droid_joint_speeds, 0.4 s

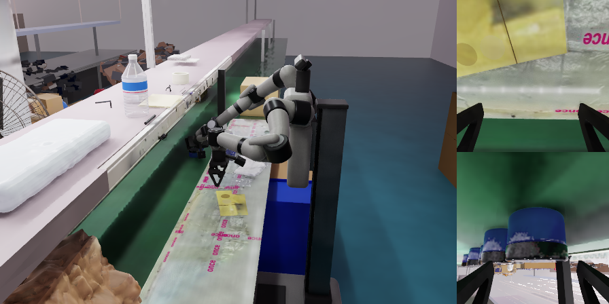R joints -53 38 -74 -58 -57 15 -52, 557 -427 54, 36 -62 -70, 87 50 0, 76. L joints -9 75 -12 -141 -27 -49 -87, 312 183 137, 2 0 -100, -2 100 0, 89. Camera 41 1729 834, 14 -93 -34, -99 -15 0

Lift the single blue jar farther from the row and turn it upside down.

[0.06, -0.07, 0.06, 0.13, -0.05, -0.03, 0.05, 0.15, 0.00, 0.00, 0.00, 0.00, 0.00, 0.00, 0.00, 0.01]
